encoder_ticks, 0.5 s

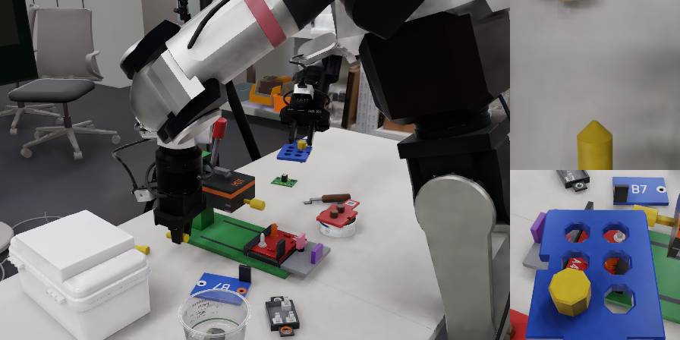R joints -48 -59 51 -75 55 -71 -21, 287 -151 197, -31 76 -58, 93 38 0, 30. L joints -55 44 -63 -81 52 61 28, 352 183 72, 8 -3 -100, 18 -98 4, 17. Camera -308 795 590, 56 -73 -39, -79 -61 0
1499,1379,2626,1197,2670,1235,1813,30,1419,2544,1327,1130,2637,2746,2369,17

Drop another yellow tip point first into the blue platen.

1499,1379,2626,1197,2670,1235,1813,18,1428,2684,1598,861,2900,2912,2226,3
